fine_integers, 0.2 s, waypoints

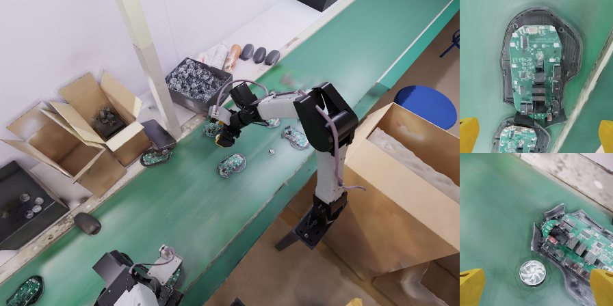R 457 -220 45, 52 40 -76, 60 -80 -1, 78. L 207 261 59, -1 0 -100, -96 -27 1, 90. Camera 80 115 811, 33 -34 -88, -72 -70 0
45720,-22041,4477,-26094,-8736,-9624,7826,20678,26059,5937,24965,-18980,-121,8961

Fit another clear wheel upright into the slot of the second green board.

45733,-21740,3953,-25929,-8821,-9719,6967,20677,26056,5936,24967,-18977,-119,8908
